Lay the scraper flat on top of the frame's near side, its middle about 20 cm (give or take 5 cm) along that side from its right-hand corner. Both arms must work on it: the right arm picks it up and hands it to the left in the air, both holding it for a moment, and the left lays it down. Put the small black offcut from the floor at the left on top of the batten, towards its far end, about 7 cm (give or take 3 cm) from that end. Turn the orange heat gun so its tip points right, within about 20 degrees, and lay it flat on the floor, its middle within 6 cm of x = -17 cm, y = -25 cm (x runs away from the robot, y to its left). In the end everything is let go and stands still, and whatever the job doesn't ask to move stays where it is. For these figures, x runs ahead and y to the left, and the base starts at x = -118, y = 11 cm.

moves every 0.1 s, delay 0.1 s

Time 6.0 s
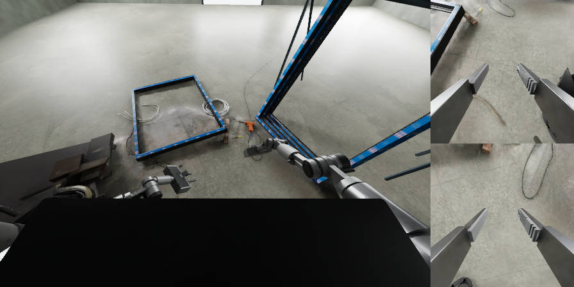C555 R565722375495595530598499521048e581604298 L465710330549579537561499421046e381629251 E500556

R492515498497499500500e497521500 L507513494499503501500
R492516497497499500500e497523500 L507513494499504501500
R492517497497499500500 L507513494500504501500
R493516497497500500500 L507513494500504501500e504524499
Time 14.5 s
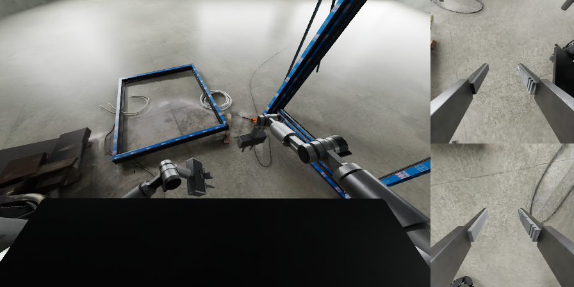C555 R555700373499600509596499527048e576592305 L499684312553584509517500401046e409633256 E500556

B518494502
B518494502
B518494502
B518494502
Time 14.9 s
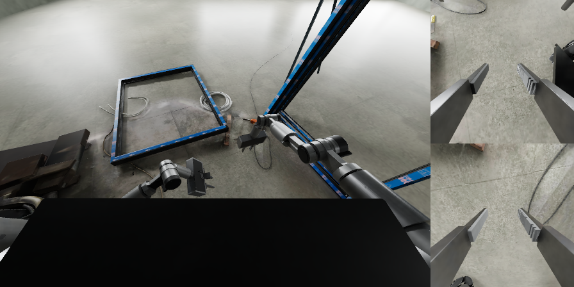C556 R556698370499600509596499527048e577590302 L499682310553584509517500401046e410631254 E500556

B518494503
B518494502
B518494502
B518494502
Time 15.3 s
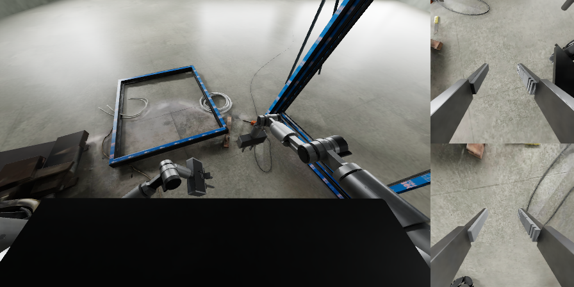C555 R553699371499600509596499528048e575591304 L497684311553584510517500402046e408632254 E500556

B518494503
B518494502
B518494502
B518494502
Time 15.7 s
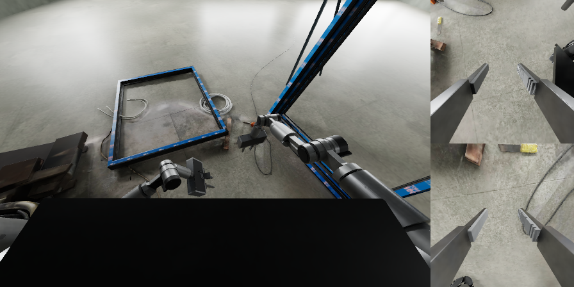C555 R558698372499600509596499528048e579590305 L502683312553584510517500401046e412631255 E500556

B518494502
B518494503
B518494503
B518493502
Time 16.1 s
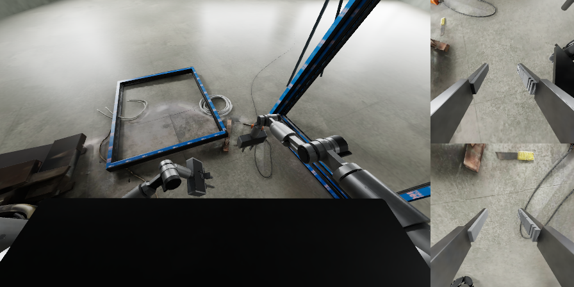C554 R557696376499600509596499528048e579588308 L502680315553584510517500401046e412629259 E500556

B518493502
B518494502
B518494502
B518494502
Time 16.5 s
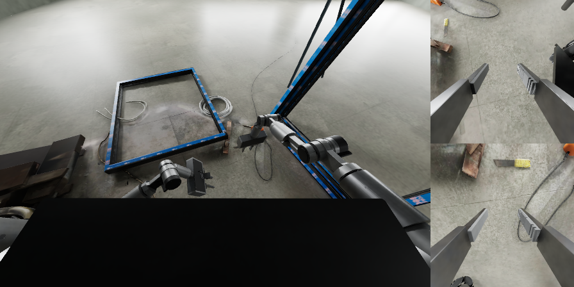C556 R554698371499600509596499527048e575590303 L498682311553584509517500401046e408631254 E500556

B518494502
B518494502
B518494502
B518494502
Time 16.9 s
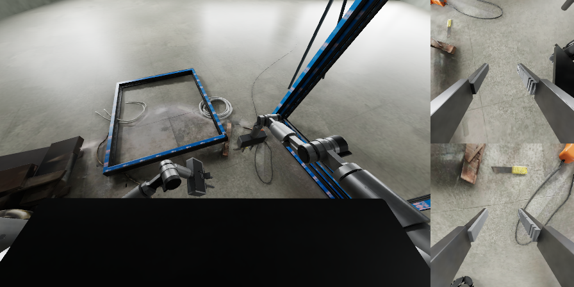C556 R554700372499600509596499528048e575592305 L498684312553584510517500402046e408633255 E500556

B518494502
B518494502
B518494503
B518494503
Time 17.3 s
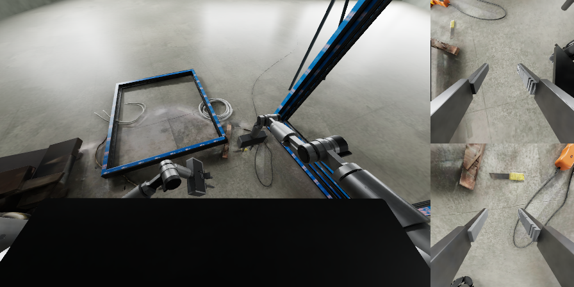C555 R556696376499600509596499527048e577588308 L500680315553584510517500401046e410629259 E500556

B518494502
B518494502
B518494502
B518494502
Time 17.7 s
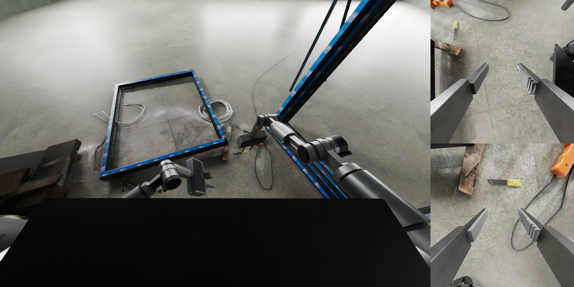C555 R554701371499600509596499528048e576593304 L498686310553584510517500401046e409634254 E500556

B518494502
B518494502
B518494502
B518494502
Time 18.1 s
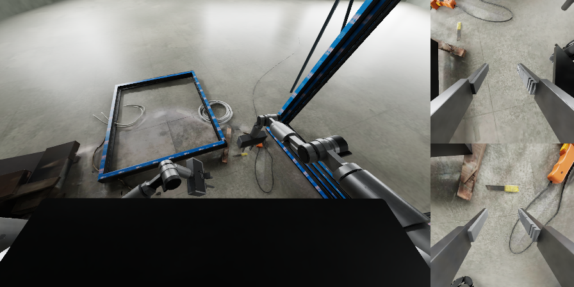C556 R552700372499600509596499527048e573592304 L496685312553584509516500401046e406633256 E500556

B518494503
B518494503
B518494502
B518493502
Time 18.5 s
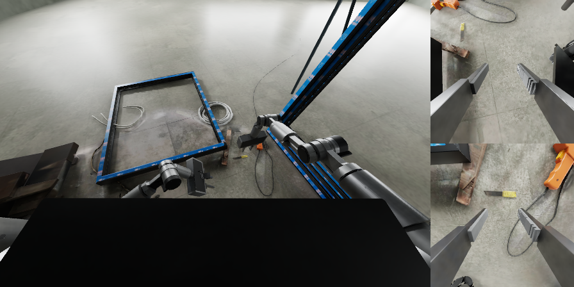C555 R554698376499600509596499527048e575590308 L498682315553584509517500401046e409631259 E500556

B518493502
B518493502
B518494502
B518494503
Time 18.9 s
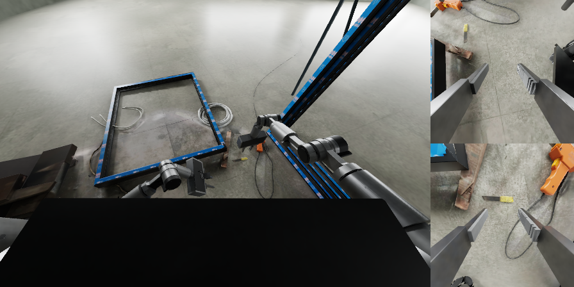C555 R554696375499600509596499527048e575588307 L498680314553584509517500401046e409629258 E500556

B518494503
B518494502
B518494502
B518494502
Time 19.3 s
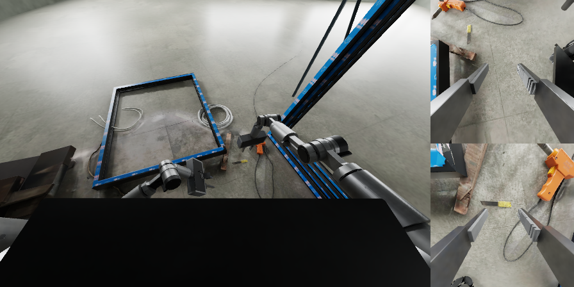C556 R553701370499600509596499527048e575593303 L497686310553584510517500401046e408634253 E500556

B518494502
B518494502
B518494502
B518494502
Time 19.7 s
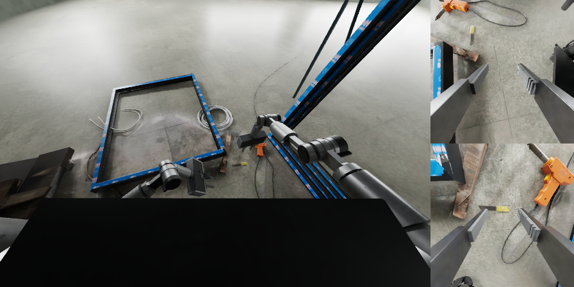C555 R551698374499600509596499527048e573589306 L495682313553584509517500401046e406630257 E500556

B518494503
B518494503
B518494502
B518494502
